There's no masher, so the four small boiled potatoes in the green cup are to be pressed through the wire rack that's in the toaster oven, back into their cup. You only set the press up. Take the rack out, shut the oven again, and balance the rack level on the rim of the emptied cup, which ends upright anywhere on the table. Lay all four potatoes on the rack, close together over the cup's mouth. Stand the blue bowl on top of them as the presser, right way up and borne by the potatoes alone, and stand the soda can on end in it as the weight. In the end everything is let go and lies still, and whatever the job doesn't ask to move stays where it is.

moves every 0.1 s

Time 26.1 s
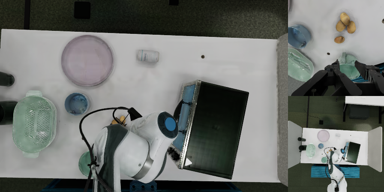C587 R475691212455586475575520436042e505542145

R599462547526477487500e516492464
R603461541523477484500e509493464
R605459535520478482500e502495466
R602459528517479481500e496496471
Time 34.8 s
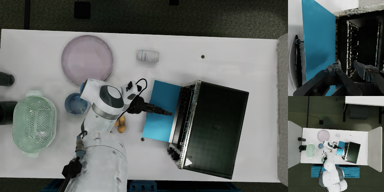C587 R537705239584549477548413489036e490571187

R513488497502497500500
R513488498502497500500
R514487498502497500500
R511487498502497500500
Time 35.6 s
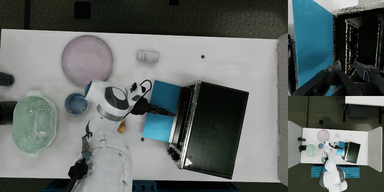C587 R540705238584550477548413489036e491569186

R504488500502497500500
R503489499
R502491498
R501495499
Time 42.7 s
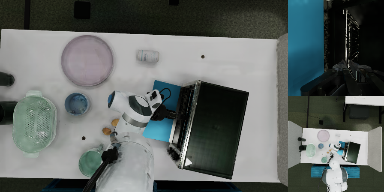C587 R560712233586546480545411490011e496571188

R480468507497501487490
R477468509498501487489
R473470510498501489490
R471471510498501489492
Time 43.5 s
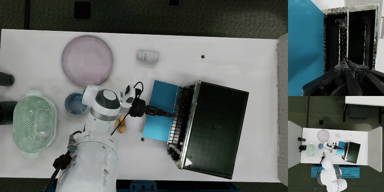C587 R542700237593532479531405494005e484575188

R464486512499501493495
R460487513499502493495
R468486511499502494495
R466485512499502494495
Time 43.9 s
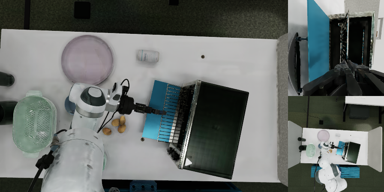C587 R530700240593530480529405494004e479579189

R464483512499502494495
R460482513499502494495
R467482511499502494495
R465480511499502494495
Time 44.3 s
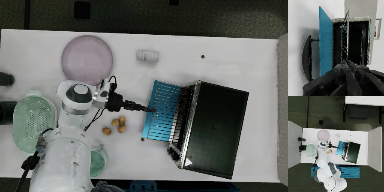C587 R519699243594528480528404495004e474584190

R463479511499502494495
R462477512499503495496
R467478510500503495496
R468462509500503495496
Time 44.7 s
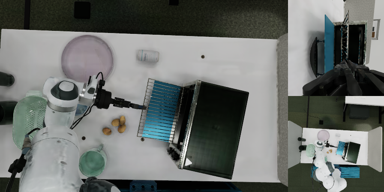C587 R508697246594528480527404495004e470588190

R469446508500503495496
R478450505500503496496
R486461503500502497496
R496472499500502497496
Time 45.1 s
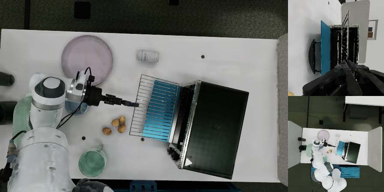C587 R500690249594527480526404495004e467588188

R502477496499503497496
R503478495499503497496
R503478495500503497496
R502481497500502498496
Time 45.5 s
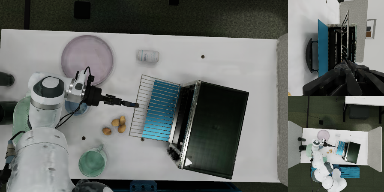C587 R501687248595524478524403495004e467588188

R501487498
R501492499
R501497499
hold
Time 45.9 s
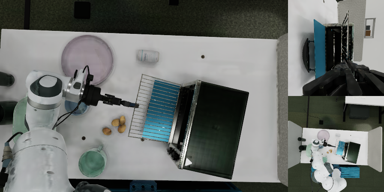C587 R501684248594524477524403495004e467587188

R502502499
R502502499
R502502499
R501502500
hold
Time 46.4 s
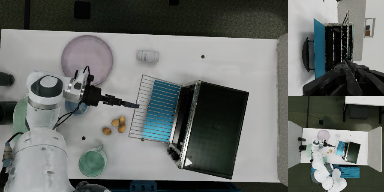C587 R501684247594524477523403495004e467587187

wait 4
R496502500e497501499
R485503496500496499496e491499494
R468506490501490499496e482497486
R447509480501484498496e471494475
R428511469501477498496e461490464
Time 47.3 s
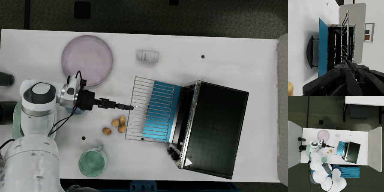C587 R495685246596524482524403498004e464587186

R416510456502472497496e456485452
R411509444503468497496e455481441
R413507434504464498496e458476432
R419506425504462498496e463473424
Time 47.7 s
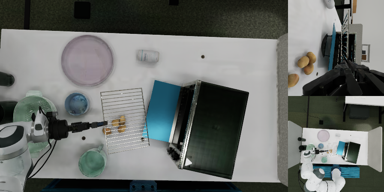C587 R464692227597521516520402506004e448584167

R428504418504459499496e471472418
R439503413504458499496e479471414
R450502412504457499496e488471413
R462500414504457500496e497472414
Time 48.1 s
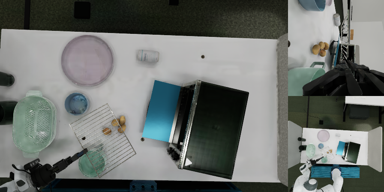C587 R444695197583518553514402512004e439579142

R473499420504457500496e506472417
R483498428503458501496e515473423
R491496437502461502496e521474430
R496495446502464502496e525475439
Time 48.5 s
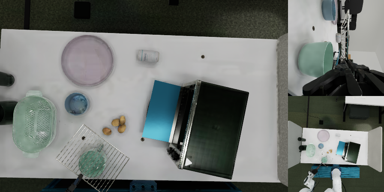C587 R440697173560516579507401514004e439575119

R499494456501468503496e527477449
R499493467501473503496e526480460
R498494477500478503496e523483472
R496494488500484503496e518486484
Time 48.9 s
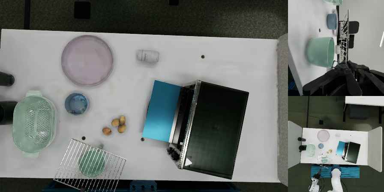C587 R442696159535514593502401514004e446570104

R494495496500490504496e512489494
R492496501499494504496
R491497502499496504496
R490498502499496504496
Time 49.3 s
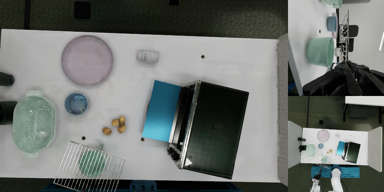C587 R442696158532514594502401514004e447569102

R491498502499496504496
R491498502499496503496
R494498502499497503496
R497498501
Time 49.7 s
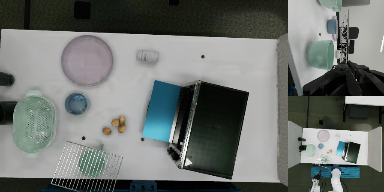C587 R440695159529515595504401515004e448568102

hold
hold
hold
hold
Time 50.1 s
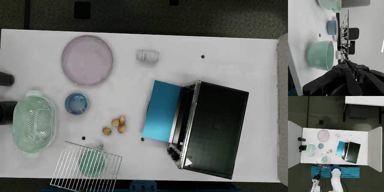C587 R440695159528516595505401515004e449567103

hold
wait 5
R500508500
R500514501
R501517502
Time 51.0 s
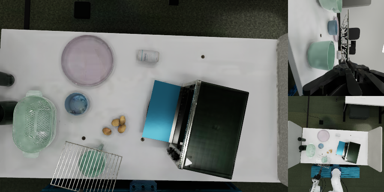C587 R440696158527517595505401516004e449567103

R501519503
R501518504
R500515503
R499514502
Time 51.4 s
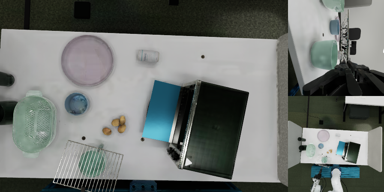C587 R441699159527517595505402517004e447569103

R498514502
R497515502
R497515502
R498512502
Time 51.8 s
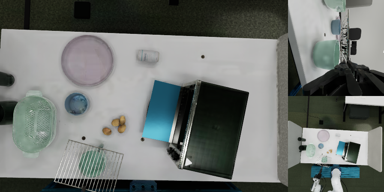C587 R441702159527518595505402517004e446571102

R498510502
R497507502
R497506502
R497506502
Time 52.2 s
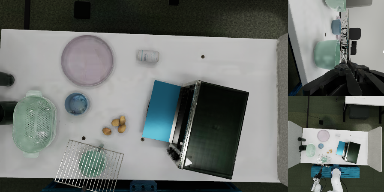C587 R441702159527517595505402517004e445572102

R497506503
R498505503
R499504502
R499502501
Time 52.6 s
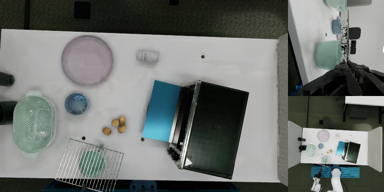C587 R441704160528516595504401516004e443574102

hold
R499498498
R499498498
R499498498
R499498498
R500498498
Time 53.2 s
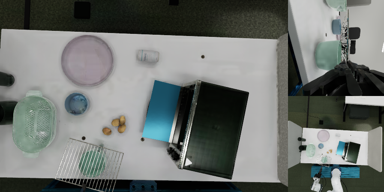C587 R441704160528516595504401515004e443575102

R500498498
R500498499
R501498499
R501498500
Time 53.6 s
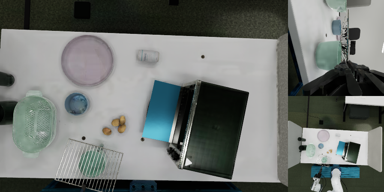C587 R440704160527516595504401515004e443575101

R501498500
R501498500
R501498500500500500522
R501498500500500500522
R501498500500500500521
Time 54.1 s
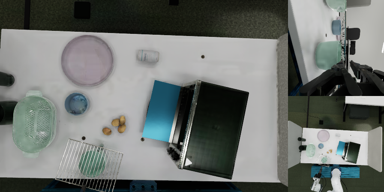C587 R440704160527516595504401515021e443575101

R501498500500500500509
hold
hold
hold
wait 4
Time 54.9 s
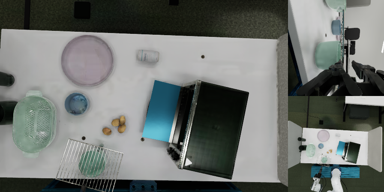C587 R440704160527515595504401515026e443575101

R501503500500500500536
R501506500500500500536
R501509500500500500534
R501511500500500500521
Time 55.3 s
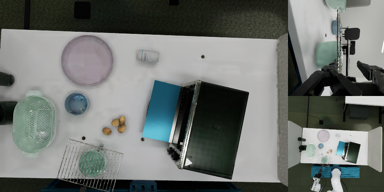C587 R440704160527515595504401515053e443575101

R501512500500500500509
R501513500
R501513500
R501513500
R501513500
R501513500
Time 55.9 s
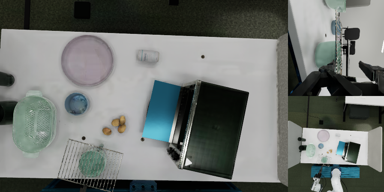C587 R441704160527515595505401515061e443575101

R496502484500500499521
R490489468500500500521
R491469469499507501520
R496450475499513502507
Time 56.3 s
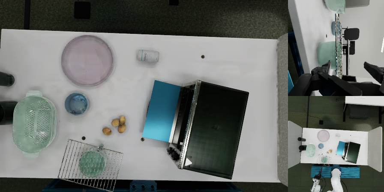C587 R439702154528515595506401514083e444574100

R507452499497518502500
R517460519495520502500
R524472531494520502500
R533482540494518501500
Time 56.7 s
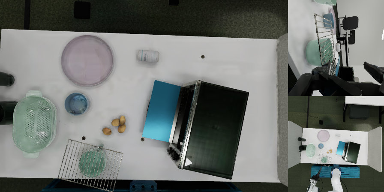C587 R441692158542516589512401512082e448568105

R537490540494517501500
R538495539493515501500
R529497526494511501500
R527497526494510502500
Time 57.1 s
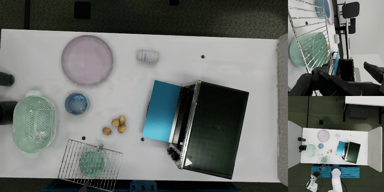C587 R450691169554518582515402511082e449564113

R526496528494510502500
R528496534493511503500
R523496529493509502500
R523496532493509503500
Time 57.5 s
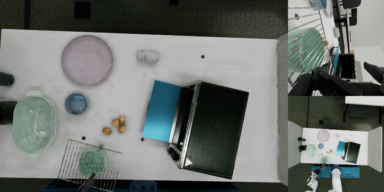C587 R457691177562520576518402511082e450562118

R523496535494509503500
R525496539494510503500
R520496531494507503500
R521497532494508503500
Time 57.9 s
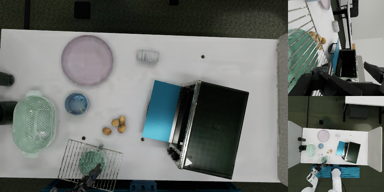C587 R464691187569522569521403510082e451561124

R522497533494508503500
R525497538494509504500
R520497531494507503500
R522497532494508504500
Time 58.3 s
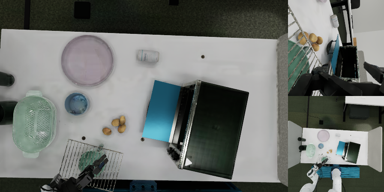C587 R470691197575524562524403509082e453560130

R523496533494508504500
R525496537494509504500
R520497530494507504500
R520497531495508504500
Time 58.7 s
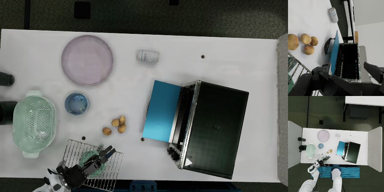C587 R478691206580527554527404508082e454559136

R520497534495509504500
R521497539495510504500
R516497533495507504500
R517498536495508504500
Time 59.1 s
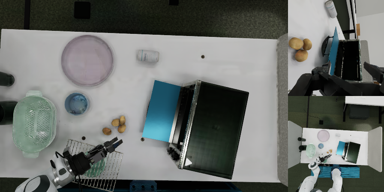C587 R485691215584530545531405507082e456559142

R519499537496508504500
R521499542496509504500
R517500535496507503500
R519501538496507502500
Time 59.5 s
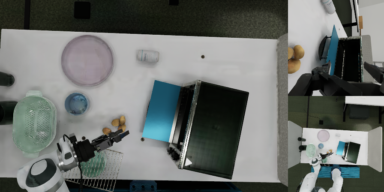C587 R491690224587534536535406505082e459559147

R520502540496508502500
R523503545496509502500
R518504537497507502500
R520505538496508502500
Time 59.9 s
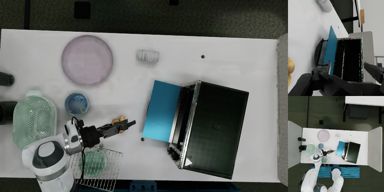C587 R497689234589536528537407503082e460560153

R520505538496509502500
R523505541496511502500
R518506533496510502500
R519507535496510503500
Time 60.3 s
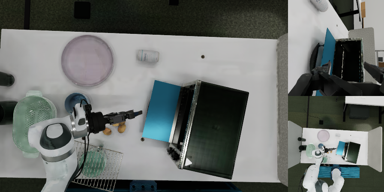C587 R504689244590538520539408500082e460564160

R520507537496510503500
R523506541496511503500
R519505534496509503500
R521506536496510503500
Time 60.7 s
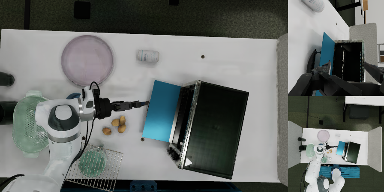C587 R510690253591540511541409498082e460569167

R522506537496511503500
R524505541496512503500
R520503534496510502500
R521508534496513502500
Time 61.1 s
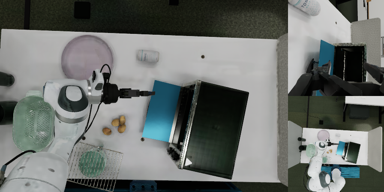C587 R516691263590544501544410495082e462575175

R521512534495517503500
R517513530495516503500
R512522524495513502500
R505530514496510502500
